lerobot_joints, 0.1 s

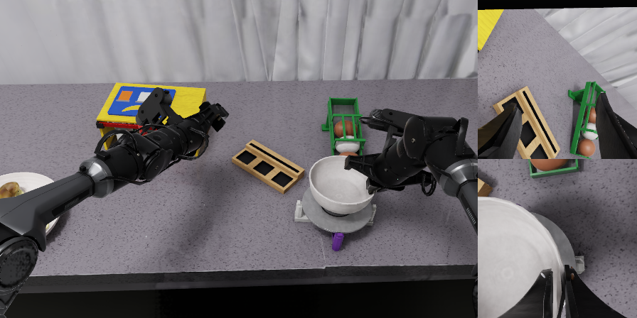R joints 4 76 -67 6 60 12, 319 -253 121, 42 10 -90, -13 -98 -17, 8. L joints -30 90 -67 12 4 -69, 426 52 174, 82 -44 -37, 1 -63 77, 65. Camera -251 0 726, 72 0 -69, 0 -100 0
{"right_j1.pos": 3.7, "right_j2.pos": 76.0, "right_j3.pos": -66.6, "right_j4.pos": 6.0, "right_j5.pos": 59.7, "right_j6.pos": 11.7, "right_grip.pos": 8, "left_j1.pos": -29.9, "left_j2.pos": 90.0, "left_j3.pos": -67.3, "left_j4.pos": 12.1, "left_j5.pos": 3.9, "left_j6.pos": -69.3, "left_grip.pos": 65}

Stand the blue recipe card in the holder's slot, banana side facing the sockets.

{"right_j1.pos": 3.7, "right_j2.pos": 76.5, "right_j3.pos": -66.6, "right_j4.pos": 6.2, "right_j5.pos": 59.8, "right_j6.pos": 11.9, "right_grip.pos": 0, "left_j1.pos": -27.0, "left_j2.pos": 92.8, "left_j3.pos": -71.4, "left_j4.pos": 10.3, "left_j5.pos": 8.6, "left_j6.pos": -62.5, "left_grip.pos": 64}
